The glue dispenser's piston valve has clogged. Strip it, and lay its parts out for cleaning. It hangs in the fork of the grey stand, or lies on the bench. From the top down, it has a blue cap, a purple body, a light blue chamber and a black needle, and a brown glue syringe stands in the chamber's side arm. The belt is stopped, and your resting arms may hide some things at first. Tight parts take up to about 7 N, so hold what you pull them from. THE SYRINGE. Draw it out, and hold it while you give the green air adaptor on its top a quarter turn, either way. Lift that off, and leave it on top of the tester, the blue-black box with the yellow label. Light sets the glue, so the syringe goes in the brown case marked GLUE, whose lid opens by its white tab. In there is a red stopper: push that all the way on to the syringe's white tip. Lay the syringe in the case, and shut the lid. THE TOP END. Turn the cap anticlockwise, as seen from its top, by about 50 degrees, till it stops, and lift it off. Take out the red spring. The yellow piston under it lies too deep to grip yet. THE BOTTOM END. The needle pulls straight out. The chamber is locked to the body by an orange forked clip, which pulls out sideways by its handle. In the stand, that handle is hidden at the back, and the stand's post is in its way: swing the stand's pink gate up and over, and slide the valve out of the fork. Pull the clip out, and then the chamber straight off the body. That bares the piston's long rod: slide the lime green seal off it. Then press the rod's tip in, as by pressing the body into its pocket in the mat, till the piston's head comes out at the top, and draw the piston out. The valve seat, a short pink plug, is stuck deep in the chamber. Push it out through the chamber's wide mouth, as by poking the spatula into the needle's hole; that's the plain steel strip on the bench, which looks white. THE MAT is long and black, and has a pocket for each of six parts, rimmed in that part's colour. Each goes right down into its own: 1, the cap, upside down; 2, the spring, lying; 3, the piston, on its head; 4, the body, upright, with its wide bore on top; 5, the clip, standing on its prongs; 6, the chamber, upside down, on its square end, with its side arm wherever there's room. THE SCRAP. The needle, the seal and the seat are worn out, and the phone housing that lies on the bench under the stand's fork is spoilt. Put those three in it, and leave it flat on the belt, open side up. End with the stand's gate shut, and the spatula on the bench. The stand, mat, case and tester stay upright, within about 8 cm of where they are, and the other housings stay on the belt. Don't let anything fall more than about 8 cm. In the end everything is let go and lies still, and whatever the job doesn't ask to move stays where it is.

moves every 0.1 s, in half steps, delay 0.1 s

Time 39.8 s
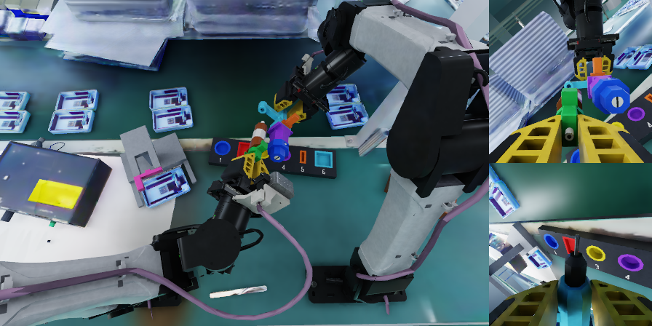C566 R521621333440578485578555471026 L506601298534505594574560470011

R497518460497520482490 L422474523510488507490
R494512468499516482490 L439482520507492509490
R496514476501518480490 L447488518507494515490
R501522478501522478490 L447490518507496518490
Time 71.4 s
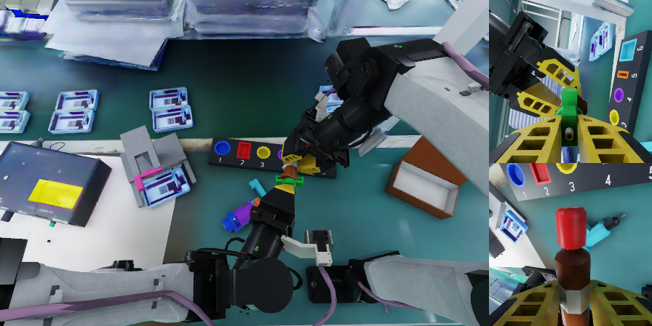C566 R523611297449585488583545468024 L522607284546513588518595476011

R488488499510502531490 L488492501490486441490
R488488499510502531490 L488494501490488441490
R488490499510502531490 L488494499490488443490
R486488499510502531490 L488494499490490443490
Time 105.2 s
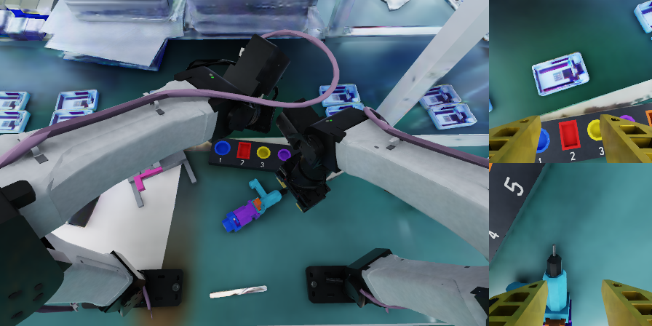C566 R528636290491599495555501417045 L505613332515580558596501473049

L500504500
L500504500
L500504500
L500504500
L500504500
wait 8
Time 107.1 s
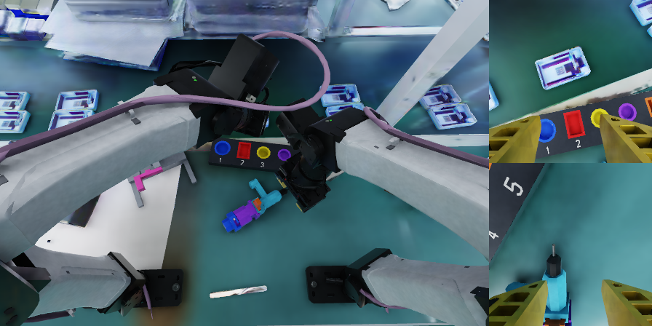C566 R528636290491599495555501417045 L501609327519579558594501467049

L466446442504530496500
R476502504498504502500 L464452437504530498500
R451502509496506504500 L466452436504532498500
R439504510496508506500 L468458436502532498500
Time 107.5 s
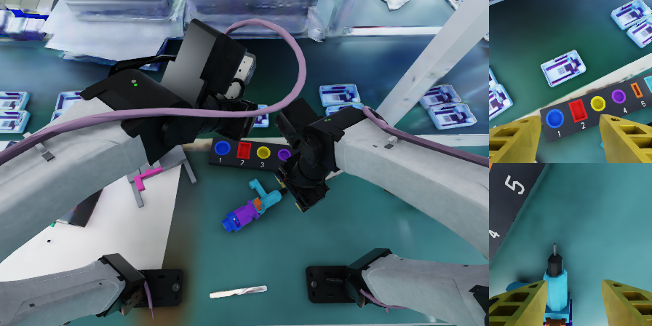C566 R527636290491599495555500417045 L496598320529576559590500457049

R455502509498510506500 L466452434502532498500
R478500505500510504500 L468456434502534498500
R492500501500508502500 L472458436502532498500
R496500502 L483470451502526498500
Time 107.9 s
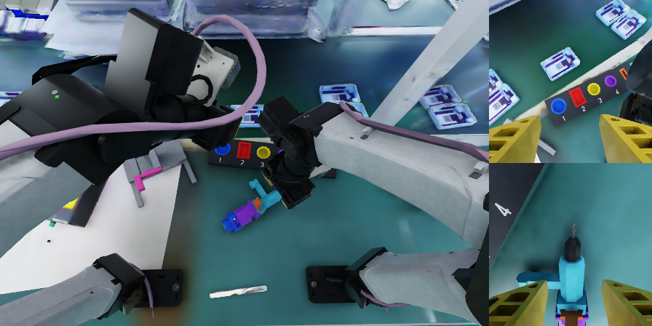C566 R521637291489599493554500416045 L489589311538574556583499445049

R496500502 L489470459502524498500
R496500502 L492470465502522498500
R496500502 L490464467504520496500
L494458470508518495500
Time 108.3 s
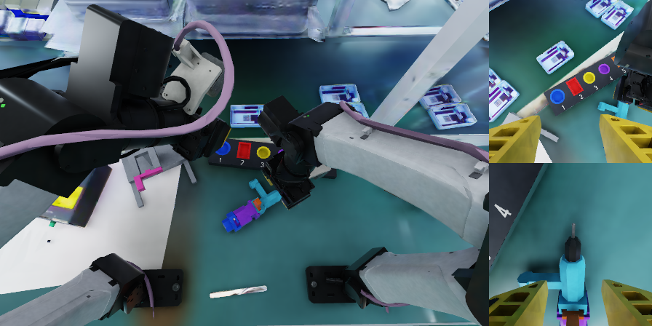C566 R520637291489599493553500415045 L486588307541575552579499439049

L496460472509516493500
L498464476506514494500
L497468480506514494500
L497468480506514494500
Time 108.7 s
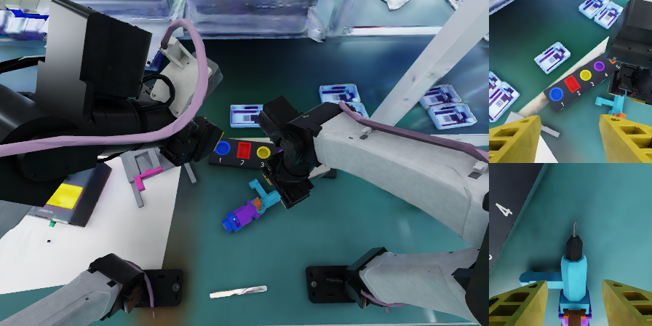C566 R520637291488599493552500415045 L484584304544574551576499435049

L497470480506512494500
L499470480506512494500
L503472484506510494500
L505476488506508494500
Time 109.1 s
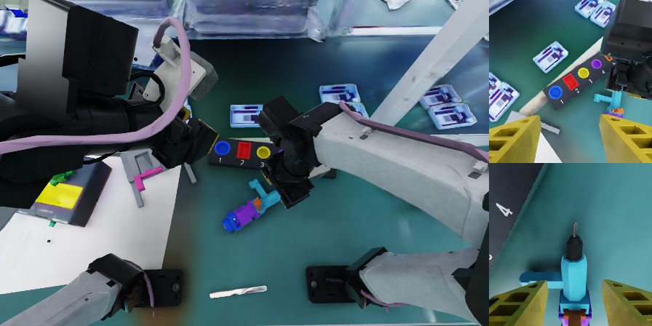C566 R520637291488599493552500415045 L483583303546574549574499433049

L505478492506506494500
L505480492506506494500
L504478494508506495500
L504478494508506495500
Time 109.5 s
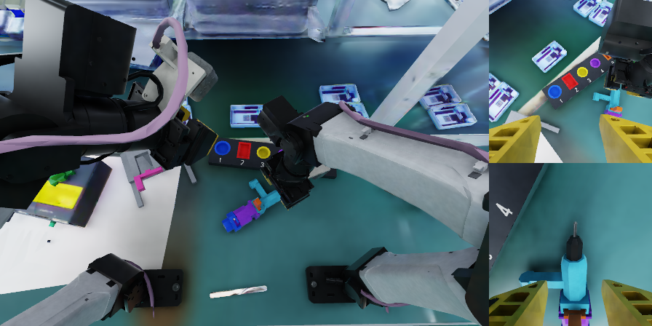C566 R520637291488599493552500415045 L483583302546574549573499432049

L504480494506504494500
L504486498504502494500
L504494500
hold
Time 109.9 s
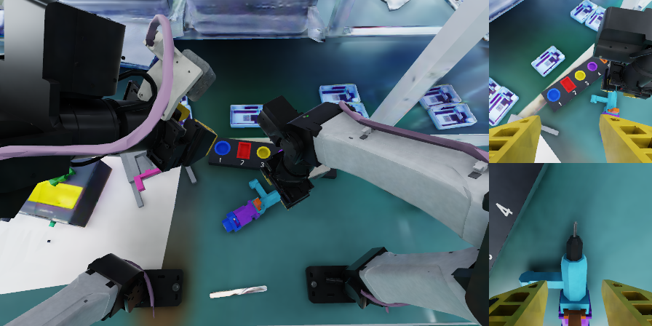C566 R520637291488599493552500415045 L484580301549572550572499430049

hold
hold
hold
hold
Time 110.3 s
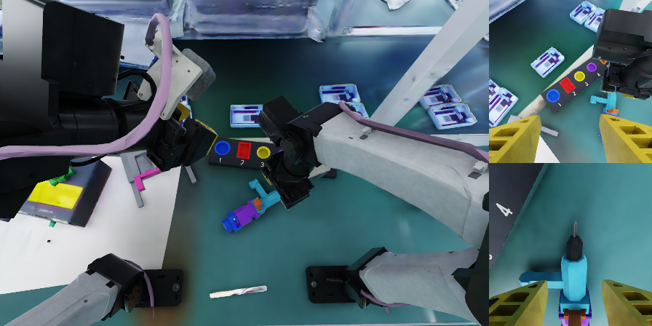C566 R520637291488599493552500415045 L484580301550571550572499430049

hold
hold
L498504500
L498504500
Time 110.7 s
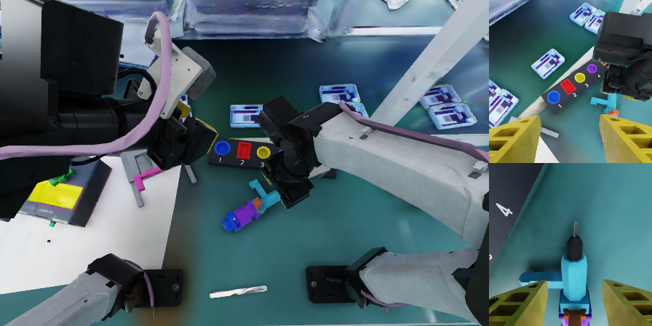C566 R520637292488599493552500415045 L484580302550571550572499430049

R500514498 L498504500
R498524498 L498504500
R498530496 L498504500
R501534492 L500504500
R503532490 L500504498
R503530492 L500504498
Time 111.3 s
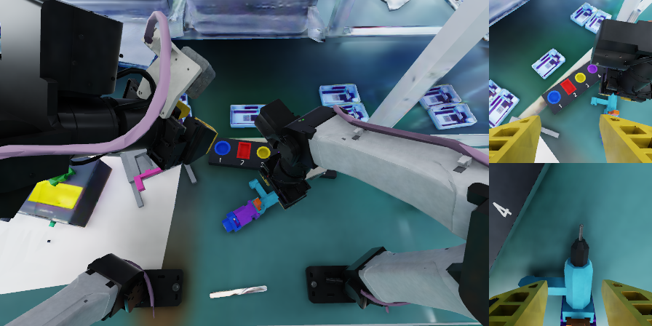C566 R519640292488599494553501415045 L484580302550571550572499430049

R505528492 L500504498
R505528490 L500504498
R505528490
R505522490
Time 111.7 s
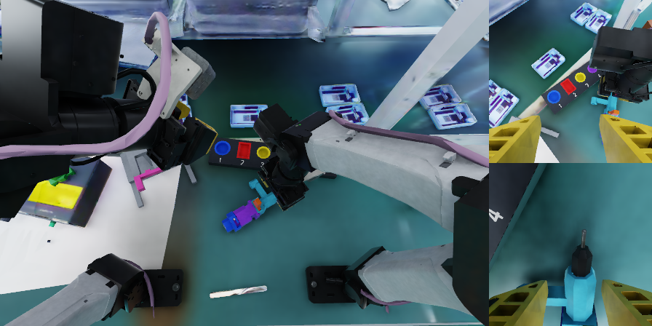C566 R519643292488599494553502415045 L484580302550571550572499430049

R505516490
R507512490
R507512488
R509512489
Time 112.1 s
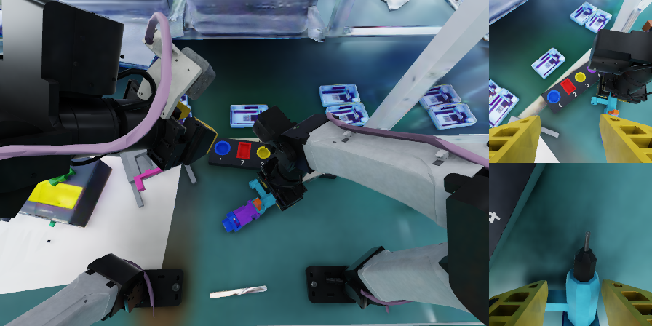C566 R518644292487599495553502415045 L484580302550571550572499430049

R509510489
R507508490
R504504494
R502502496
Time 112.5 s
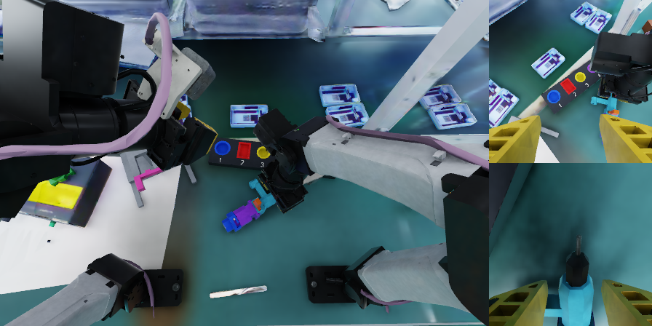C566 R519645291488599494553501415045 L484580302550571550572499430049

hold
hold
hold
hold
R500500500500498500462
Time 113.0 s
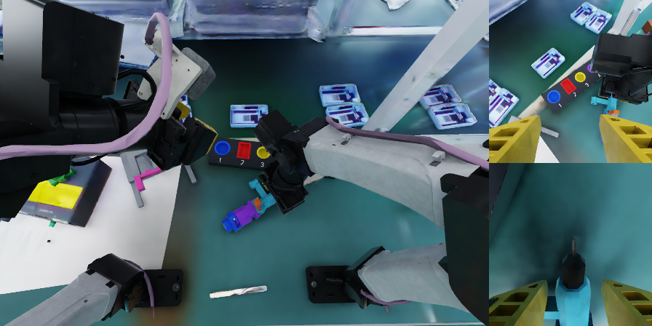C566 R519645291488599493552500415045 L484580302550571550572499430049

R500500502500498500462
R500500502500498500480
R500500500500498500483
R500500500500500500482
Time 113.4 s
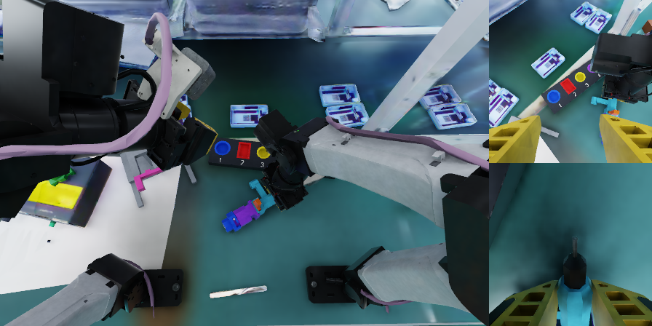C566 R519645291488599493552500415026 L484580302550571550572499430049

R500500500500500500482
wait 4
R502470500498500502490 L515504485500512504500
R502440502 L528510468498524506500
R502424502 L533512462498528506500
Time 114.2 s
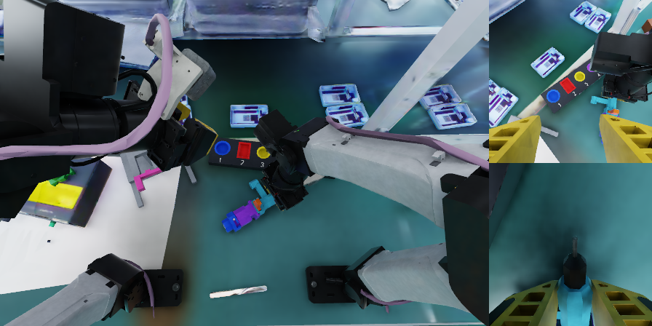C566 R520644290490599491552498415026 L485580300551572548570499428049

R498428506499500508490 L537516454495534508500
R498444504499502512490 L542520449495540510500
R496458500491504521490 L548522441495546510500
R490460501486504529490 L550524439493548512500
